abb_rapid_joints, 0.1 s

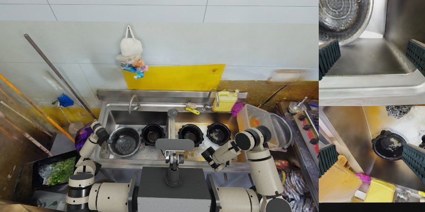R joints 61 106 116 112 -105 55 -47, 313 -377 91, 50 -43 -75, 22 90 -37, 76. L joints -152 -73 119 -117 -39 132 41, 361 453 16, -6 1 -100, -100 -3 6, 76. Camera -103 46 1269, 56 3 -83, 4 -100 -1
T_ROB_R: MoveAbsJ [60.8,106.0,116.2,112.0,-105.3,55.3,-47.2], vmax, fine, tool0;
T_ROB_R: g_MoveTo 75.6;
T_ROB_L: MoveAbsJ [-152.2,-72.6,118.8,-117.4,-39.3,132.5,41.2], vmax, fine, tool0;
T_ROB_L: g_MoveTo 75.6;

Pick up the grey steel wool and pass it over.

T_ROB_R: MoveAbsJ [62.3,100.9,115.7,113.6,-106.0,50.2,-48.9], vmax, fine, tool0;
